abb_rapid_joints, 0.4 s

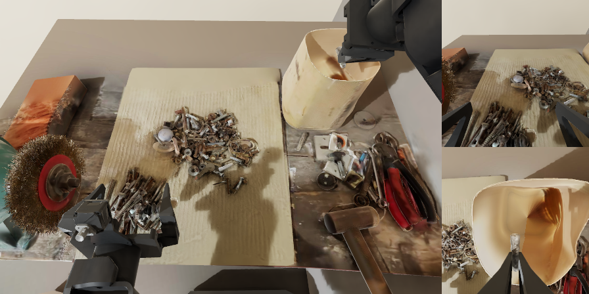R joints -67 7 45 -52 -41 -31 85, 662 -109 215, 34 6 -94, -2 -100 -7, 7. L joints -1 -5 3 113 4 0 -42, 446 240 142, 94 3 -33, 2 -100 -2, 99. Camera 355 109 507, 42 -2 -91, 0 -100 1
T_ROB_R: MoveAbsJ [-66.7,7.1,44.9,-52.4,-40.6,-31.3,84.9], vmax, fine, tool0;
T_ROB_R: g_MoveTo 7.1;
T_ROB_L: MoveAbsJ [-1.1,-5.2,2.6,113.2,4.4,0.2,-41.5], vmax, fine, tool0;
T_ROB_L: g_MoveTo 98.9;

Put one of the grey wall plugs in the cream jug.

T_ROB_R: MoveAbsJ [-75.0,2.9,47.5,-31.9,-45.0,-19.4,79.7], vmax, fine, tool0;
T_ROB_R: g_MoveTo 2.3;
